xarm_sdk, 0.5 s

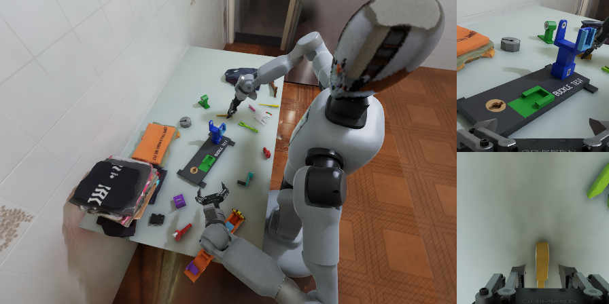R 512 -390 14, 38 13 -92, -29 96 1, 37. L 372 169 146, 47 -78 -41, -81 -56 16, 102. Camera 134 540 1041, 21 -53 -82, -93 -38 0
right.set_servo_cartesian([512.2, -389.9, 14.1, 179.1, 23.4, -163.8])
right.set_gripper_position(308)
left.set_servo_cartesian([371.6, 169.2, 146.4, 159.0, -64.1, -36.2])
left.set_gripper_position(850)

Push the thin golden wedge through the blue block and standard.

right.set_servo_cartesian([510.5, -389.1, 23.9, 178.9, 23.2, -164.1])
right.set_gripper_position(0)
left.set_servo_cartesian([371.7, 169.2, 146.4, 159.3, -64.1, -36.5])
